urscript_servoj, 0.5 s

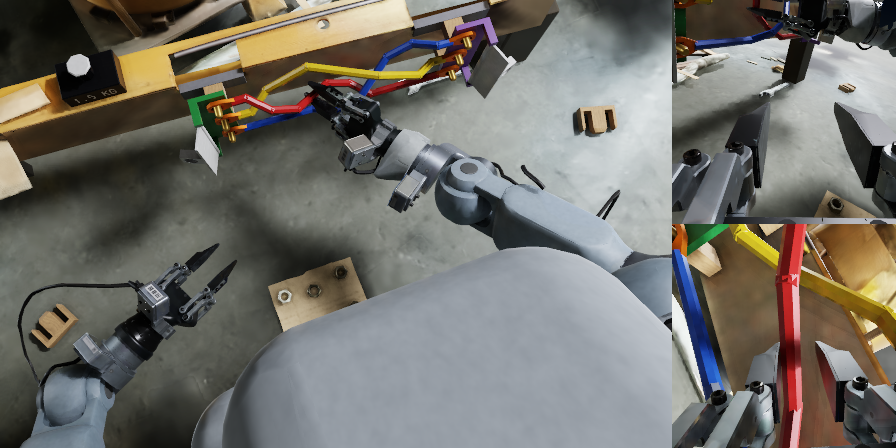R joints -71 54 -5 93 -41 11 19, 470 -75 285, 84 55 -5, 28 -35 89, 25. L joints 94 -44 -19 -89 -43 -26 55, 272 151 257, 43 -89 -12, -86 -45 23, 41. Camera 101 23 1206, 16 -6 -98, -35 -94 0
servoj([-1.2369, 0.9451, -0.0810, 1.6244, -0.7222, 0.1837, 0.3332]) # right
rq_move(193) # right
servoj([1.6465, -0.7665, -0.3328, -1.5540, -0.7559, -0.4539, 0.9566]) # left
rq_move(152) # left

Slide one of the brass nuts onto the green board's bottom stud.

servoj([-1.3480, 0.8600, -0.0526, 1.6876, -0.7186, 0.1994, 0.4003]) # right
rq_move(192) # right
servoj([1.5859, -0.6901, -0.2646, -1.6444, -0.4124, -0.2913, 0.8170]) # left
rq_move(149) # left
